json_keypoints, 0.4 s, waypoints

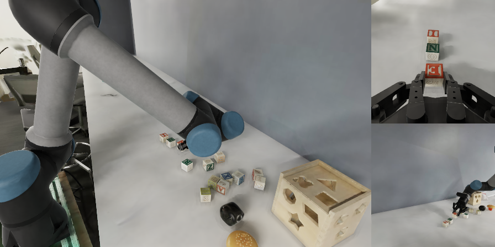R 515 -4 46, -2 78 -63, 100 4 3, 28. Camera 94 -568 495, 54 71 -45, 80 -61 0
{"arm": {"points": [517.4, -97.0, 121.4, 491.5, -4.6, 45.4, 539.5, -2.6, 46.7]}}

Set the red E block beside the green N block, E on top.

{"arm": {"points": [507.3, -89.0, 110.1, 497.6, 9.8, 42.0, 517.6, 9.7, 41.8]}}
